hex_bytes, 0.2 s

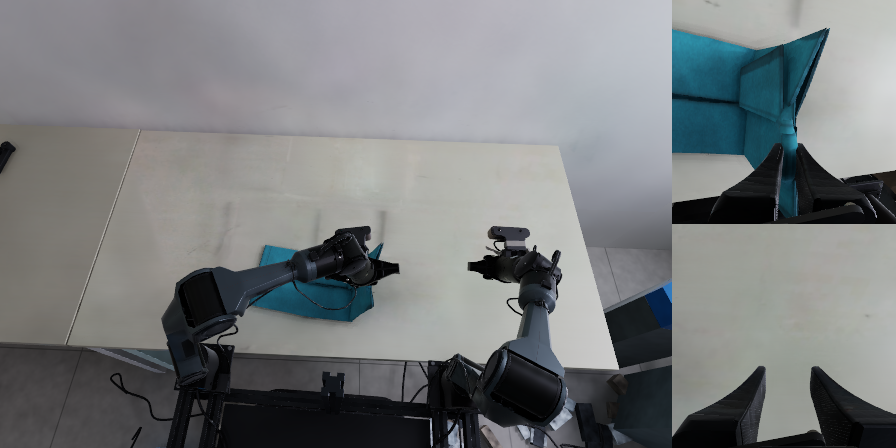R 387 901 361, 2 91 41, 100 1 -6, 37. L 79 887 326, 26 96 13, 97 -26 -1, 12. Camera 1044, 1 88 47, 100 -1 0

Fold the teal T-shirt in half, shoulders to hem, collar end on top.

8008008008008008009DF8376DC7387AA7CF858FFF
